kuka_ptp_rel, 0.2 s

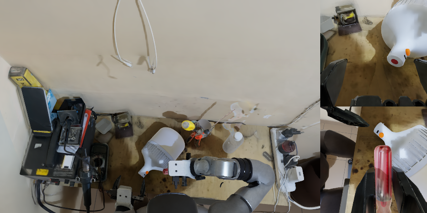R joints -60 -57 32 -50 80 74 11, 167 -13 164, 5 62 -79, 100 2 8, 17. L joints 57 18 -10 -47 -5 1 -5, 148 133 96, 90 -20 -38, -21 -98 0, 81. Camera 10 32 1117, 39 -1 -92, -1 -100 0

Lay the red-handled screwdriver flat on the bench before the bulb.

R: PTP_REL {A1 -0.59, A2 -0.82, A3 4.35, A4 0.03, A5 0.63, A6 -1.05, A7 -3.01}
R: GRIP(0.0)
